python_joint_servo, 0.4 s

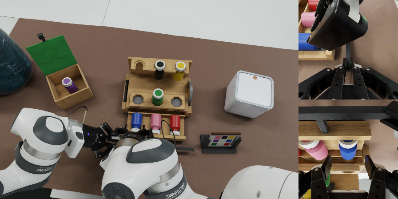R joints 32 14 28 -124 -72 138 -67, 383 94 83, 65 4 -76, -6 100 1, 63. L joints -41 -13 15 -162 -85 141 138, 322 150 39, 4 -74 -67, -100 -6 0, 11. Camera 181 24 777, 42 4 -91, 13 -99 1
right.servo_j([0.561, 0.245, 0.495, -2.163, -1.259, 2.412, -1.171])
right.gripper.move(0.063)
left.servo_j([-0.715, -0.219, 0.254, -2.835, -1.480, 2.456, 2.413])
left.gripper.move(0.011)

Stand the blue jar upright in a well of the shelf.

right.servo_j([0.559, 0.350, 0.448, -2.103, -1.364, 2.436, -1.125])
left.gripper.move(0.000)
